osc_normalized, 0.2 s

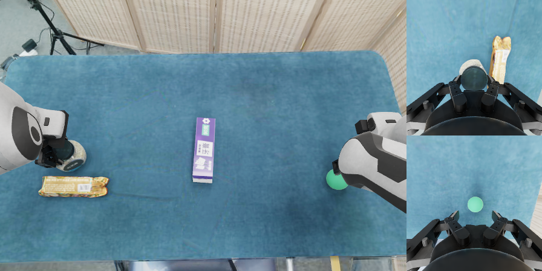R 436 -383 126, 0 0 -100, 7 -100 0, 85. L 466 441 89, 0 0 -100, -99 -10 0, 64. Camera 220 5 843, 38 3 -92, 5 -100 -1

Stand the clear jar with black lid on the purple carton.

[0.000, 0.000, 0.000, 0.000, 0.000, 0.000, -0.99, -0.001, -0.004, 0.056, 0.000, 0.000, 0.000, 0.43]
